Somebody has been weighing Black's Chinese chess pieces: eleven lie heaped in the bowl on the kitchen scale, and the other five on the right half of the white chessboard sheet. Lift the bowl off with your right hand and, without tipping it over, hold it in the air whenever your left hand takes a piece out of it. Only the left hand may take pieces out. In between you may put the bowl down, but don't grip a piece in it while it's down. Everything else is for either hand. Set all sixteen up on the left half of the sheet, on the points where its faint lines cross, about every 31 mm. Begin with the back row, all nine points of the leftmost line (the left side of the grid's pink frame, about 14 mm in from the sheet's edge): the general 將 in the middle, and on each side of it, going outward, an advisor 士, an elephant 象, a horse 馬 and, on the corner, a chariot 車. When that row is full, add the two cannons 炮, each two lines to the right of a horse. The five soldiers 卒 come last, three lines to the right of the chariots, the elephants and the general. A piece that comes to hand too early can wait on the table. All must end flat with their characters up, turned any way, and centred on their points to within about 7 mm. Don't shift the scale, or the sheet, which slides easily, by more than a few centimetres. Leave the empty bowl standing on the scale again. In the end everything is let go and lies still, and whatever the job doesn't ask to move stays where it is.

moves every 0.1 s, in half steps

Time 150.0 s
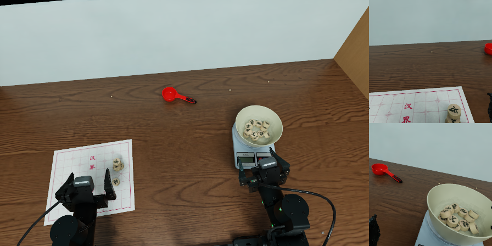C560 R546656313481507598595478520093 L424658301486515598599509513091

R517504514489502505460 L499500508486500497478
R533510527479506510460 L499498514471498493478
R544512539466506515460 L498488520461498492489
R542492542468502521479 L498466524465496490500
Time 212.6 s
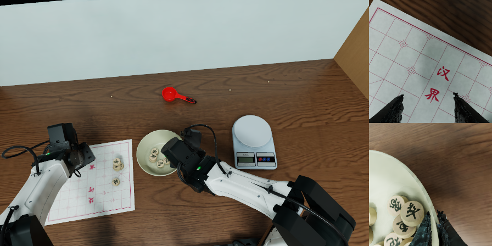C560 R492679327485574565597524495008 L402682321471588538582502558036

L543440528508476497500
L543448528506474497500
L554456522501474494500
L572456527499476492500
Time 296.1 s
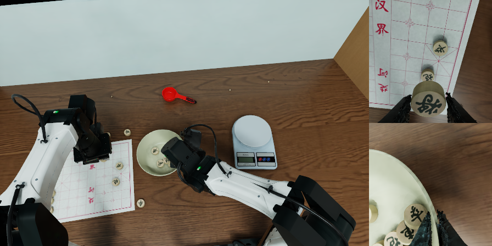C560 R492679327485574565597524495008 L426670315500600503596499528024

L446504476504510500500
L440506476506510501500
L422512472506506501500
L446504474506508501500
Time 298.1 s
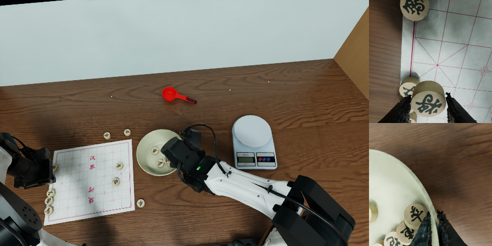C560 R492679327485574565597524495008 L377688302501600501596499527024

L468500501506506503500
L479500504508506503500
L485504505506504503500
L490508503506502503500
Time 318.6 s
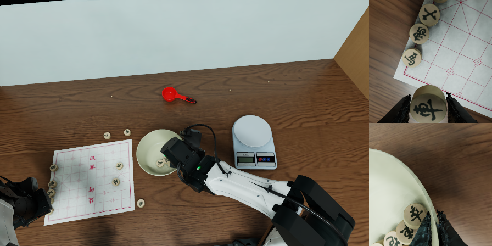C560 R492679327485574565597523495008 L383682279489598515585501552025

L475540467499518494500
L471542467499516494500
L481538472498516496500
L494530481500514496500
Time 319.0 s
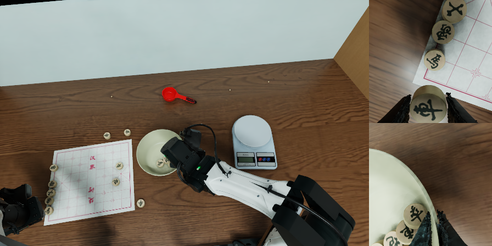C560 R492679327485574565597523495008 L377686275490598515588502548025

L503530486500510496500
L511536489501506494500
L515540491499504492500
L517538490499502492500
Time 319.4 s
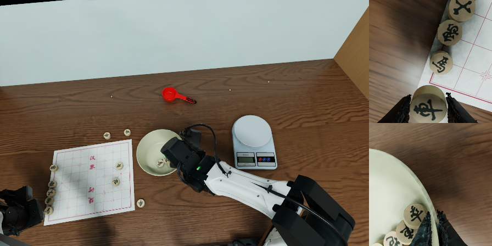C560 R492679327485574565597523495008 L376689275490598515589502545025

L515534491501502492500
L515534491501502492500
L515534491501502492500
L517530490501502494500
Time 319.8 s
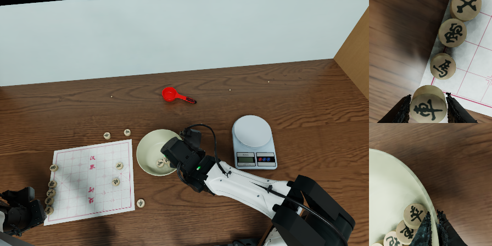C560 R492679327485574565597523495008 L375692275490598515589502545025

L517524490501502494500
L517518492501500494500
L515516491501500494500
L515516491501500494500
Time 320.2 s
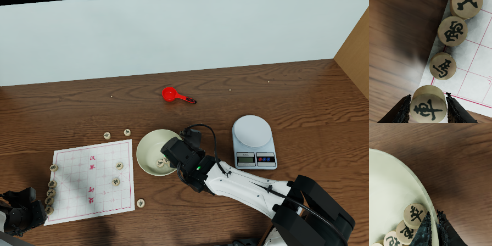C560 R492679327485574565597523495008 L376693274491598515590502544025

L515516491501500494500
L513512495
L506506499
L504504498
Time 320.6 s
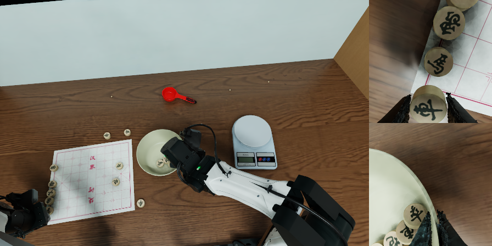C560 R492679327485574565597524495008 L377694274493599515590500544025

hold
hold
hold
hold
L498508498498502498500
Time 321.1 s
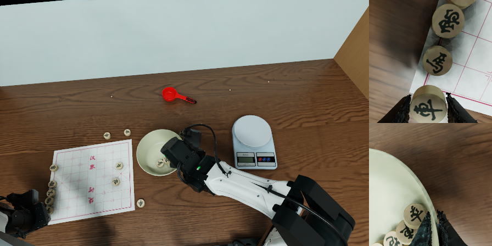C560 R492679327485574565597524495008 L378695273493599516590499544025

L500516498496502496500
L500514498496502496500
L498512500
L496510502498500498500
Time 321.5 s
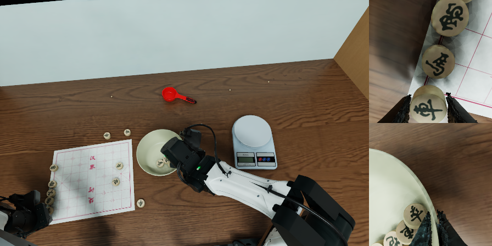C560 R492679327485574565597524495008 L378697273496599514590498544025

L498514500
L500514500496500496500
L498512502
L498512502
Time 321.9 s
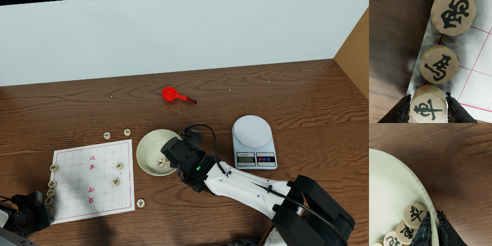C560 R492679327485574565597524495008 L378700273498599513590496544025

L496506504
hold
hold
hold
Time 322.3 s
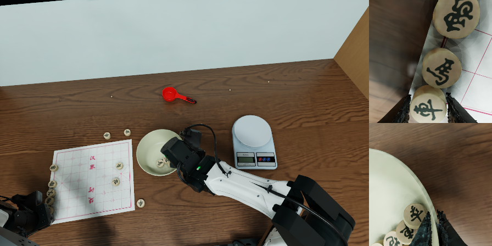C560 R492679327485574565597524495008 L378700273498599513590496544025

L500500502498500500514
L500500502498500500511
hold
L496498500
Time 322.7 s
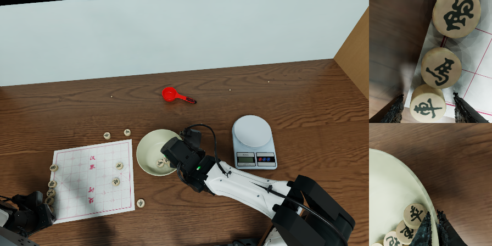C560 R492679327485574565597524495008 L378701273498599513590496544036

L496496500
L496498500
L492478503505500509500
L485458507508500517500
L481438510514500523500
L481428510516500526500
L507430513511506515500
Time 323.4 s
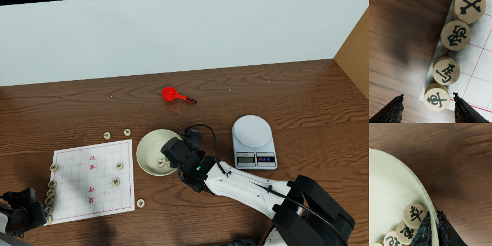C560 R492679327485574565597524495008 L375692275488598518590503544036

L532430519505512507500
L549440531502520502500
L552444545504524504500
L557454548502524502500
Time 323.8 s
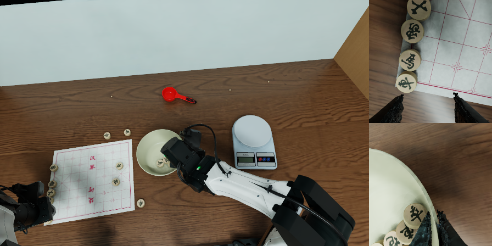C560 R492679327485574565597524495008 L385686278492598518595501532036

L539466534502516502500
L539466534504514502500
L549464535502518502500
L562458542502522500500
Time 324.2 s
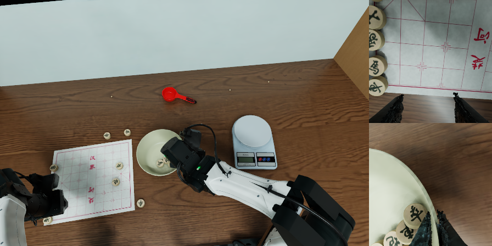C560 R492679327485574565597524495008 L394683282497599517598499522036

L539462534504514502500
L539464534504512502500
L551464537502516502500
L566460545502522500500
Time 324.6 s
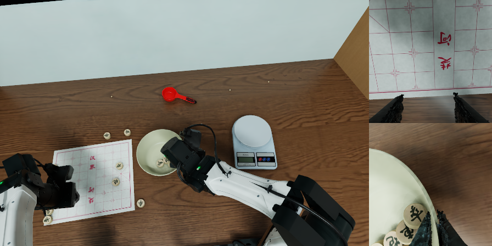C560 R492679327485574565597524495008 L405680288502599514600497508036

L543466534504514500500
L543466532504512500500
L555466536502516498500
L568464543500522496500
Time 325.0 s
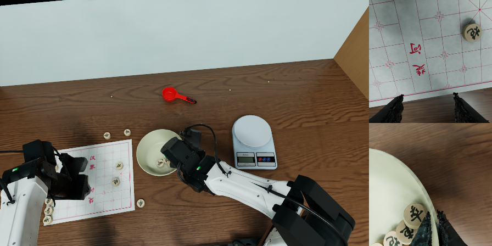C560 R492679327485574565597524495008 L414675293504599513600496495036

L547474533502514498500
L549478533500512496500
L561476534499516494500
L574470544499522494500
